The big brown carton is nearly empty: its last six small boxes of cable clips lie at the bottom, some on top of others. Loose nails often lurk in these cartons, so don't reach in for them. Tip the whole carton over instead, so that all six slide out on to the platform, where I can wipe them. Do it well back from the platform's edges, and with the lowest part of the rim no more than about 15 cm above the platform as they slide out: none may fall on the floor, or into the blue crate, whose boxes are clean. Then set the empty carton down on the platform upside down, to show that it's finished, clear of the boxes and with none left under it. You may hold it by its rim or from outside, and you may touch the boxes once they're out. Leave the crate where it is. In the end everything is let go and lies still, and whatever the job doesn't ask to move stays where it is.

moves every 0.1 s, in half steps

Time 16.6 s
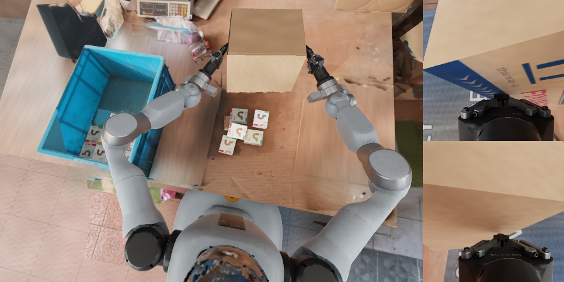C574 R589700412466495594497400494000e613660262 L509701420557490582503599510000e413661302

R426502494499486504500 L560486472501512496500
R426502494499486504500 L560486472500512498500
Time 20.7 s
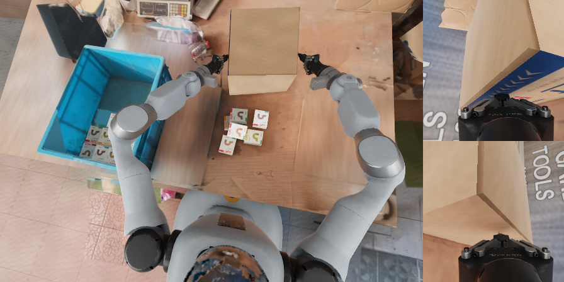C574 R589721417466541585499410544000e605652270 L510726425557532576502591459000e422654305

R444508493497490505500 L547492480499508496500
R444508493497490505500 L545492480499508496500
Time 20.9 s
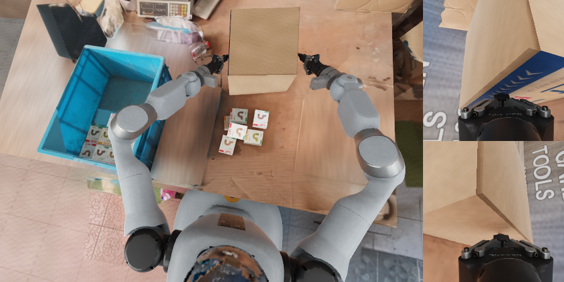C574 R589721416466542585500410544000e605652270 L510726425557532576502591459000e422654305

R444508493499490504500 L545492480499510496500
R452508494498490502500 L539492481499508496500
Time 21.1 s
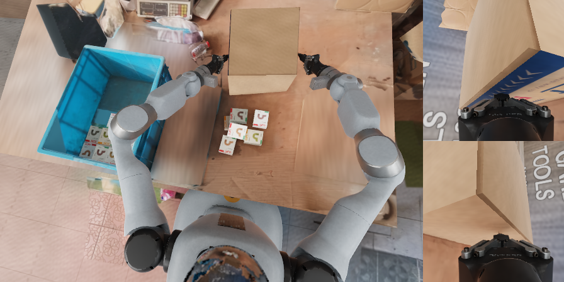C574 R589721416466542584499410544000e605652270 L510726425557532575502591459000e422654305

R458508493498490502500 L533492482499508496500
R479504493498494502500 L514492487500506498500
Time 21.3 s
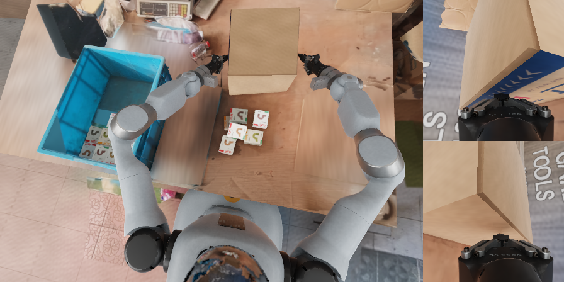C574 R589721416466542584499410544000e605652270 L510726425558532575502591459000e422654305

R499502494 L497492492
R524490488498500500500 L475484494500500500500
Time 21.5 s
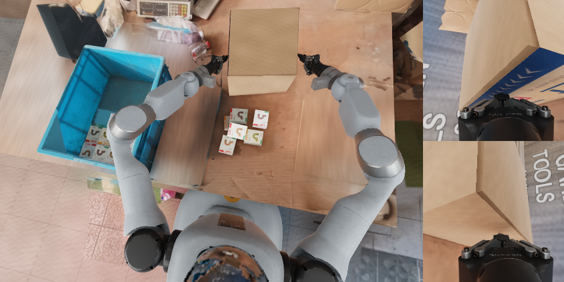C574 R589721416464542583499410544000e605652270 L509726424559532574502591459000e420653305

R550480483500504498500 L453474498
R547470480500504498519 L454466494502498500519
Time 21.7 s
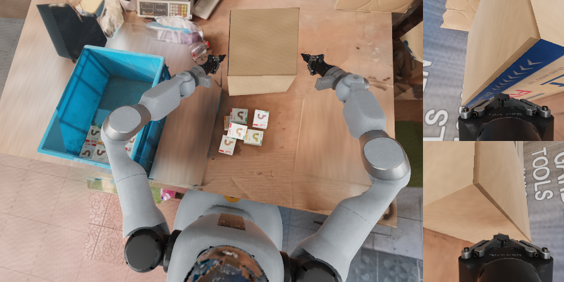C574 R594719414465542584499410544001e607650268 L504723424558532575502591459001e417651303

R532468476500502500519 L469464487502498500519
R511464472500500500536 L488460476500500500536e471460485
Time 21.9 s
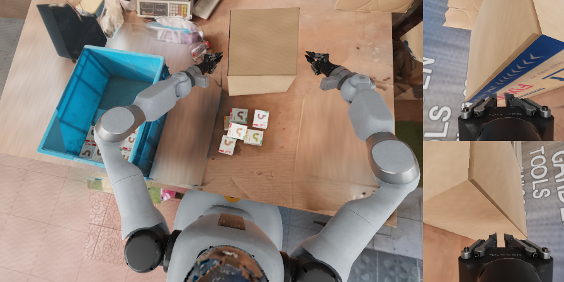C574 R596715412466542584499410544019e610647265 L501720422557532575502591459020e413648302

R508460466500500500525 L491452471500502500524e469456483
R503450459500500500535 L488442464500500500535
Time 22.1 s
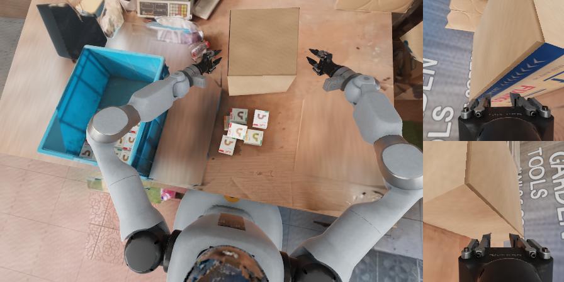C574 R597711408466541584499410544039e613643261 L499716419557532575502591459040e410644300

R500444453500500500524 L487438458500500500524
R495432446500500500535 L493428446500502500535
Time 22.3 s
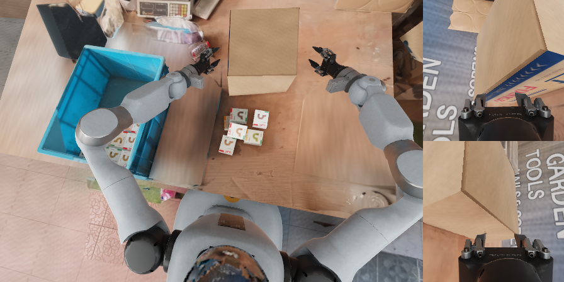C574 R597705404466542584499410544059e617638256 L498710415557532576502591459061e405640296

R492426439498500500524 L492422439500502500523
R487418433500498500532 L495416432502502498531
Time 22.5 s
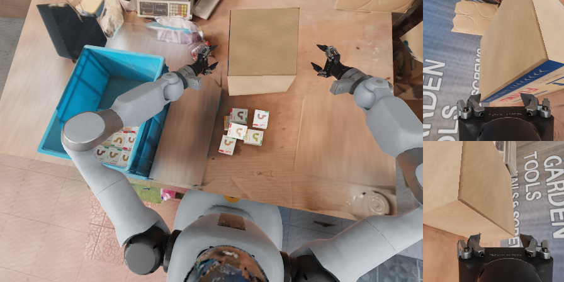C574 R596698397466542584499410545079e621633248 L496702409557532576502591459080e399635292

R486416431502498500522 L494416430502502498521
R491438449500500500519 L497438446500502500518
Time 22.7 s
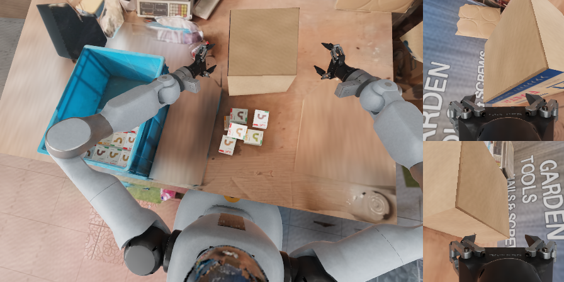C574 R595690391466542584499410544095e624630241 L495695402557532576503591459096e394632287

R492458465500500500509 L500456464500502500509
R495484483500498500505 L501480482
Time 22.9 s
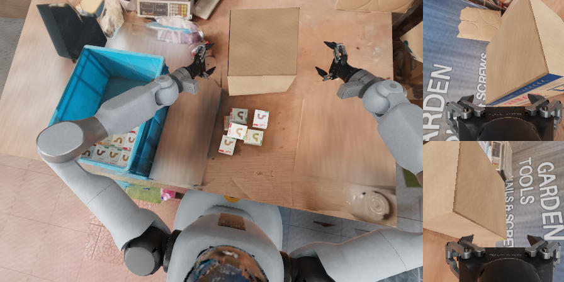C574 R594686389466542584499410544101e625628238 L495692399558532575502591459101e392630285

R501496492 L501490494
R504504497
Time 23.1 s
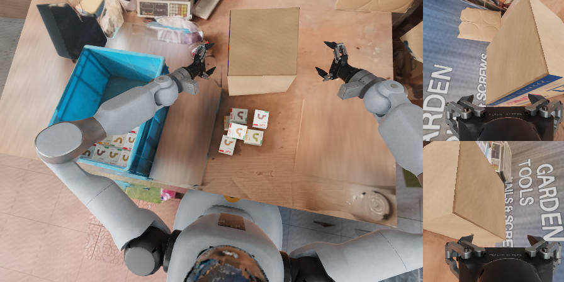C574 R594686388465541584499410544101e625628237 L495691399558532575502591459102e391630284

R506504497 Le496508499
R504504497 Le496508499
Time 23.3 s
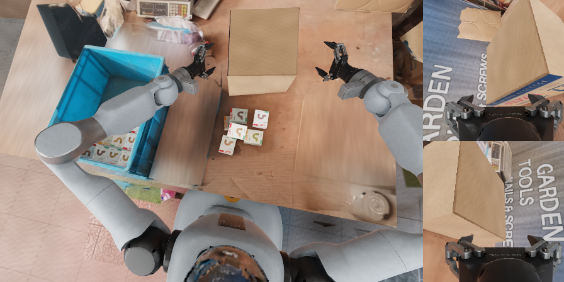C574 R594686388465541584499410544101e625628237 L495691399558532575502591460102e391630284

R504504497
R502504500
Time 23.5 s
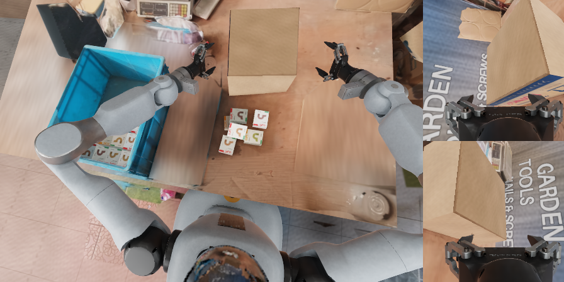C574 R594686388466542584499410544101e625628237 L495691399558532575502591460102e391630284

hold
hold
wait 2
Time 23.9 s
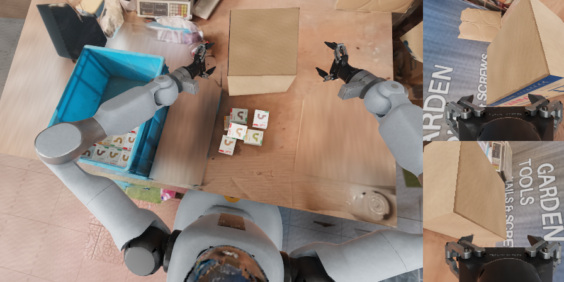C574 R595686388466542584499410544101e625628237 L495691399558532575502591459102e391631284

hold
hold
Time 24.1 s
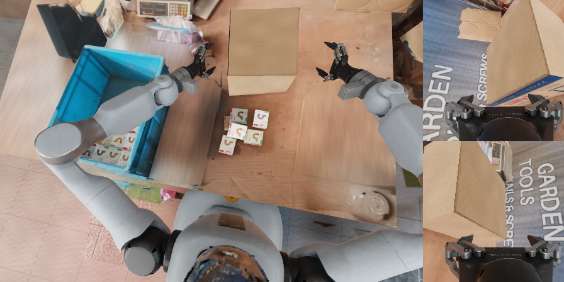C574 R595687388466542584499410544101e625628237 L495691399558532575502591459102e391631284

hold
hold
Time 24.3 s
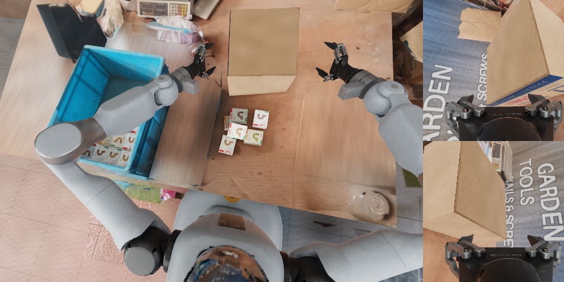C574 R595687388466542584499410544101e625628237 L495691399558532575502591459102e391631284

hold
hold
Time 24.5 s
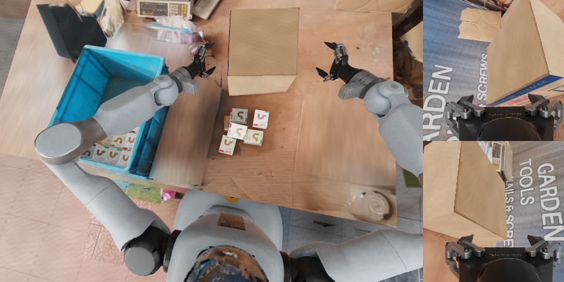C574 R595687388466542584499410544101e625628237 L495691399558532575502591459102e391631284

hold
hold
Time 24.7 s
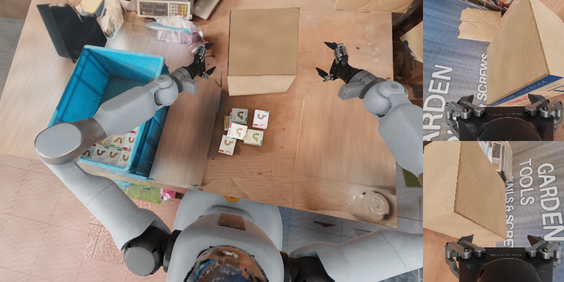C574 R595687388466542584499410544101e625628237 L495691399558532575502591459102e391631284

hold
hold
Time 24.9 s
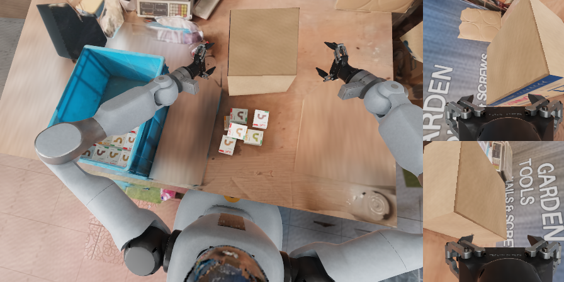C574 R595687388466542584499410544101e625628237 L495691399558532575502591459102e391631284

done
